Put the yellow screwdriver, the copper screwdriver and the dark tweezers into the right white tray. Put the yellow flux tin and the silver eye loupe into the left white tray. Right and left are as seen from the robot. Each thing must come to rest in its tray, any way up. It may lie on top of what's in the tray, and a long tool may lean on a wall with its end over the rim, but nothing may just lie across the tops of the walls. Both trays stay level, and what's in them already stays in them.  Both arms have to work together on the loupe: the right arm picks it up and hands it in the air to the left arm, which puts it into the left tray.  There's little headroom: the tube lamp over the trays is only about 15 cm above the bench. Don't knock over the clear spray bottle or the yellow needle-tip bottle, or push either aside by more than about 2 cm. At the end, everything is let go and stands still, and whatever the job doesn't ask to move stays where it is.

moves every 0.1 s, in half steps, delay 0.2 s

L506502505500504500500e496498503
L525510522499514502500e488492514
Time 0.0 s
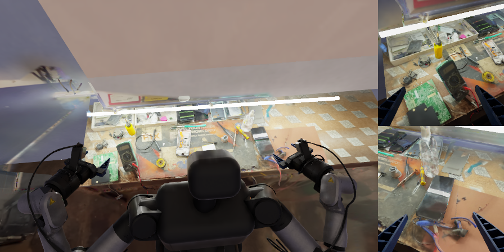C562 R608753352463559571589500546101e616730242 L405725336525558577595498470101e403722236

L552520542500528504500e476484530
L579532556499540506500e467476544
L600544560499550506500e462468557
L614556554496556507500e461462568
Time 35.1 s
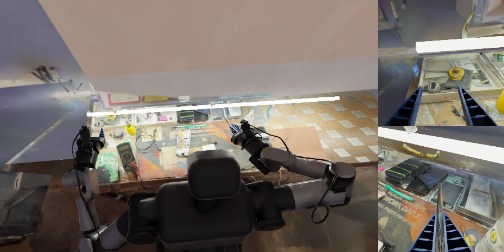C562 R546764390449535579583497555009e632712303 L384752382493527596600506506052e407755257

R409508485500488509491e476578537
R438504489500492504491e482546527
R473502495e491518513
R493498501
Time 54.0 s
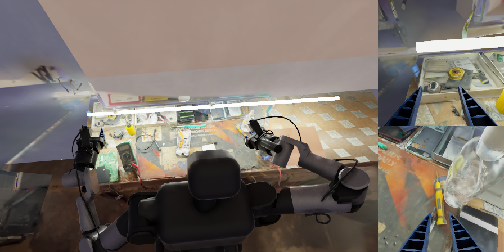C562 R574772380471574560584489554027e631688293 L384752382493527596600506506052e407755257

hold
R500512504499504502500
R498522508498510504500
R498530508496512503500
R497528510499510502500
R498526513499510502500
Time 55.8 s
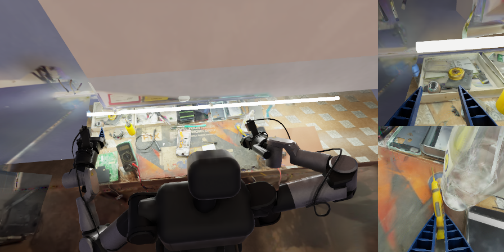C562 R573782384476574563591494542010e631692302 L384752382493527596600506506052e407755257

R473404495506490496490
R440420525507504490490e493502541
R416432533506504488490
R416434533505504489490
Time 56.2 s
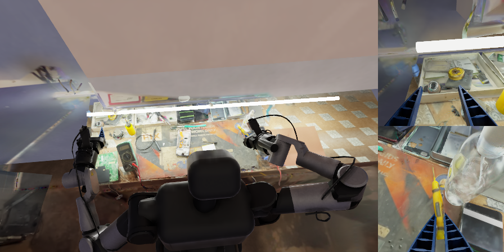C562 R568768382478577560588489546010e629690303 L384752382493527596600506506052e407755257

R413434534505504489490
R417434539506506488490
R448456527505502494490
R478476513
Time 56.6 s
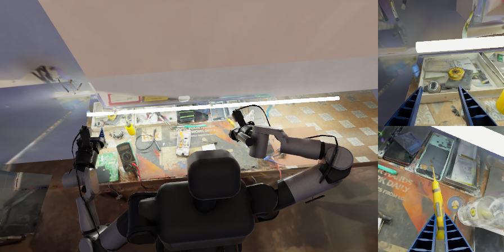C562 R553757387487578561589481542010e624692319 L384752382493527596600506506052e407755257

R499492506
R499492506
R499492506
R501492507
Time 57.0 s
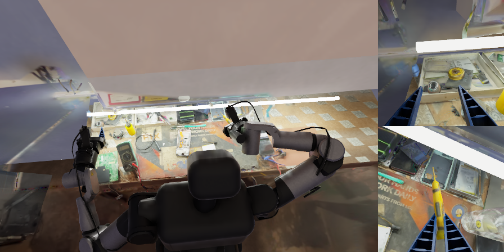C562 R551756388487578562589481542010e621692324 L384752382493527596600506506052e407755257

R499494506
R500496504
hold
hold
hold
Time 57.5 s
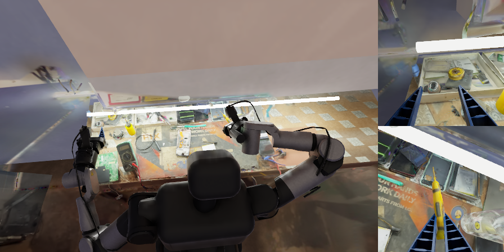C562 R551755388487577562589481542010e620692326 L384752382493527596600506506052e407755257

R494500504e497502505
R479504514503502504490e486506522
R455508526503504508490e470510541
R435516534502506510490e454514560
R414516541504508513490e437518571
R394520540505506516490e421524576
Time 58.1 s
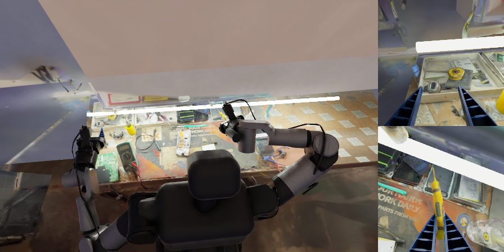C562 R543756394485574565591485538010e614694333 L384752382493527596600506506052e407755257

R381524536507506517490e406526574
R372526527507506517490e395528570
R364528516507504517490e386528561
R362526506509502518490e384528547
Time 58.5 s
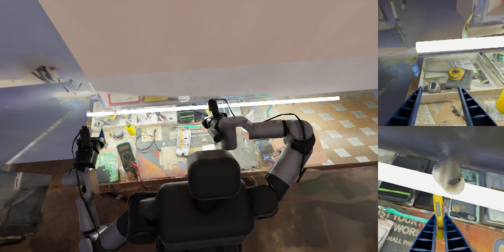C562 R516760403479567571595497531010e593699348 L384752382493527596600506506052e407755257

R368524495507502517490e388528535
R381520487508500515490e397526522
R399516482507500513490e413520512
R425514480504498509490e435516505
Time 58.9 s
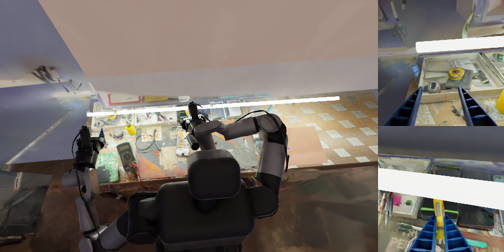C562 R490764402472559575595508529010e574704354 L384752382493527596600506506052e407755257

R454508488504498506490e462510501
R485506495e484504501
R498504499
hold
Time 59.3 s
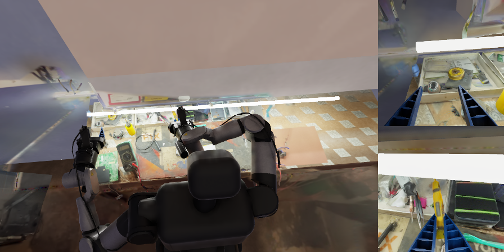C562 R482765400469557576595512530010e565706355 L384752382493527596600506506052e407755257

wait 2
R493508505
R484514510
R480518512
R482522513
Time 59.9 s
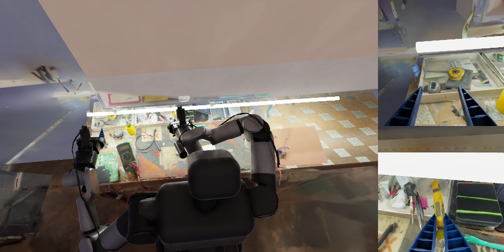C562 R480765401469556577595512530010e564707355 L384752382493527596600506506052e407755257

R482522513
R482522513
R487518509
R492514507
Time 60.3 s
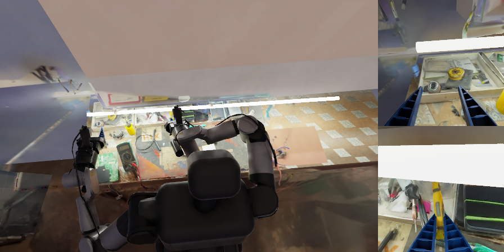C562 R476769405469556577595512530010e559709355 L384752382493527596600506506052e407755257

R490514506
R494510504498500499518
R500508500498500499518
R503504499498500499514
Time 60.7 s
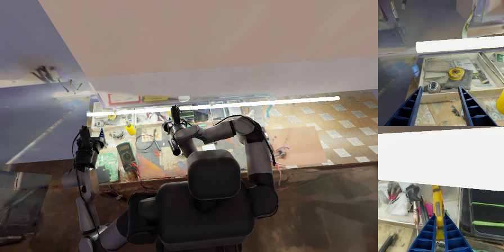C562 R474771406469556576595512530012e558710355 L384752382493527596600506506052e407755257

R501504498
hold
hold
hold
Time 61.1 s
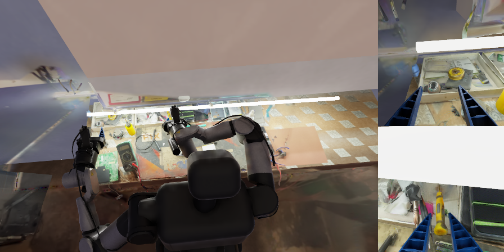C562 R474771406469557576595511530026e558710355 L384752382493527596600506506052e407755257

R531478478
R563452456
R545436433
R516436421
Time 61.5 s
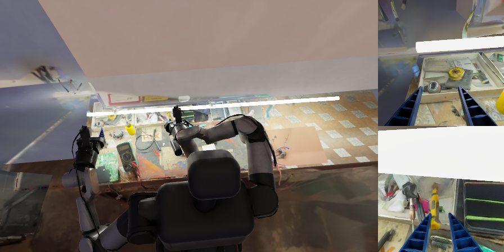C562 R481767402470558576595511529026e561708355 L384752382493527596600506506052e407755257

R501438415
R502438418
R499462450
R494484481
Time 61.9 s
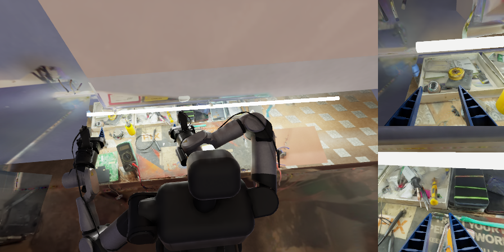C562 R485755386471558576595511528026e564701355 L384752382493527596600506506052e407755257

R497498496
R497498496
R497498496
R499498497
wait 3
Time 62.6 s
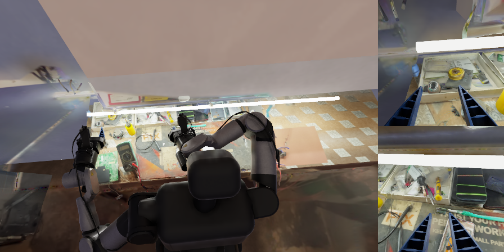C562 R484754384469557576595511530026e564699355 L384752382493527596600506506052e407755257

hold
hold
hold
hold
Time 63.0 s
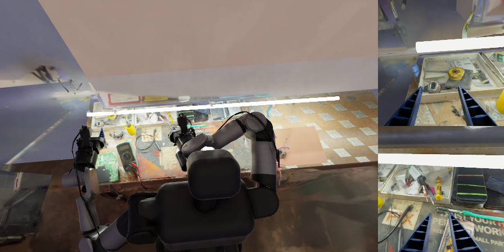C562 R484754384469557576595511530026e564699355 L384752382493527596600506506052e407755257

hold
hold
hold
hold
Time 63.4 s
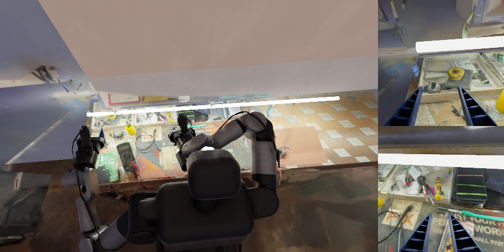C562 R484753384469557576595511530026e564699355 L384752382493527596600506506052e407755257

hold
hold
hold
hold
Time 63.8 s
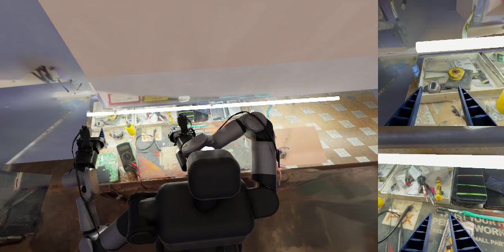C562 R484753384469557576595511530026e564699355 L384752382493527596600506506052e407755257

done
